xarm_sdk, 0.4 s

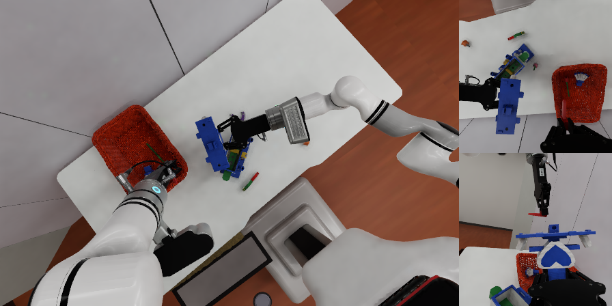R 473 45 228, 34 92 -21, 92 -27 28, 30. L 481 183 326, 33 -14 -93, 12 99 -11, 9. Camera 381 80 825, 8 -6 -100, -61 -79 0
right.set_servo_cartesian([473.3, 45.3, 228.0, 127.0, -69.4, 124.6])
right.set_gripper_position(411)
left.set_servo_cartesian([480.8, 183.2, 325.6, -173.3, 20.2, 175.5])
left.set_gripper_position(126)

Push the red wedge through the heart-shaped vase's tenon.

right.set_servo_cartesian([473.3, 45.2, 227.9, 126.8, -69.5, 124.8])
right.set_gripper_position(0)
left.set_servo_cartesian([512.9, 141.6, 345.9, -170.3, 23.5, 172.6])
left.set_gripper_position(0)
